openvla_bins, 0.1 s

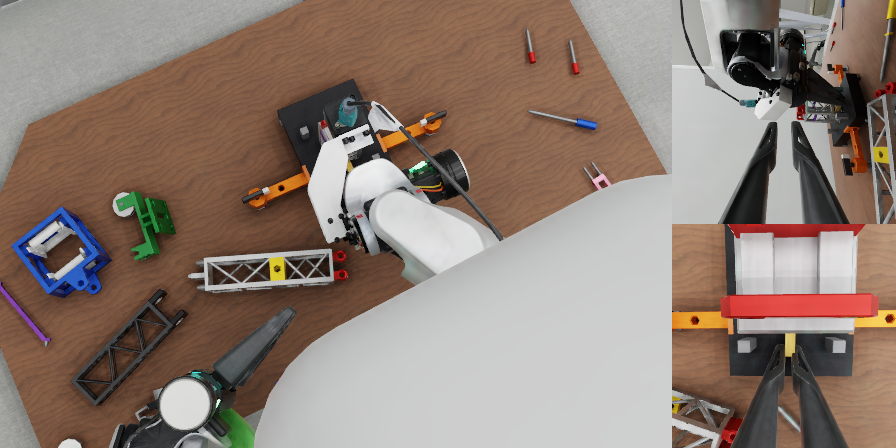R 17 -48 779, -21 -30 93, 92 -39 8, 6. L -43 86 679, 70 -70 9, 3 16 99, 11. Camera 817, 0 -17 -99

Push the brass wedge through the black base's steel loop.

128 127 127 128 128 128 122 127 129 127 126 130 123 171
